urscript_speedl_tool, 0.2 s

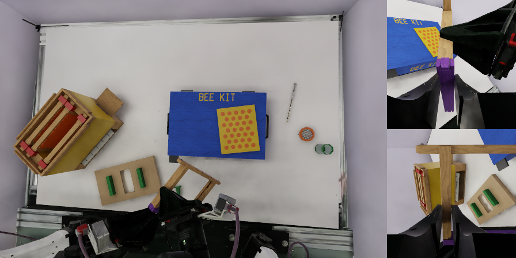R -139 593 -120, -28 49 82, 40 84 -36, 13. L -177 612 -170, 61 5 79, 68 -53 -50, 20. Camera 896, -13 99 5, 99 13 0

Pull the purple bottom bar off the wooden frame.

speedl(in_tool([0.003, 0.000, 0.001, 0.00, 0.00, 0.00]), a=5) # right
rq_move(255) # right
speedl(in_tool([0.004, 0.000, -0.028, 0.10, -0.03, 0.00]), a=5) # left
rq_move(255) # left
